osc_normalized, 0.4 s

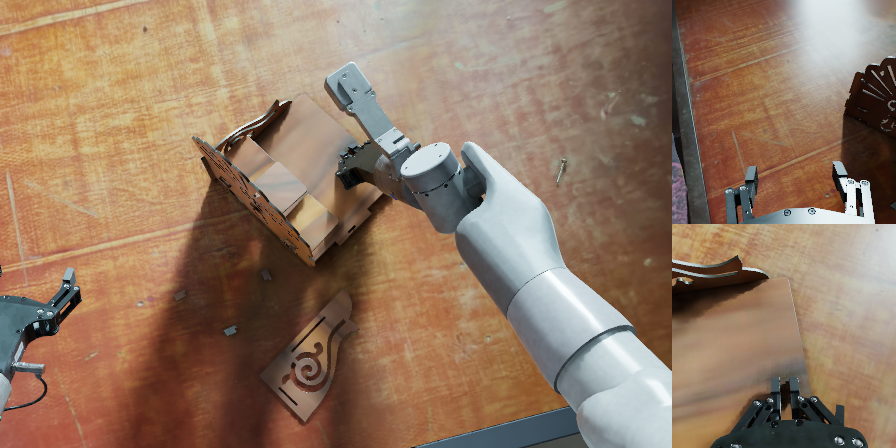R 522 -45 29, 52 28 -81, 49 -87 1, 8. L 371 326 234, 81 -19 -56, -26 -96 -4, 70. Camera 143 44 1075, 26 -5 -96, -17 -98 0

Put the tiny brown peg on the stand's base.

[-0.002, 0.008, 0.004, 0.003, 0.002, 0.001, 0.98, 0.000, 0.000, 0.000, 0.000, 0.000, 0.000, -1.00]
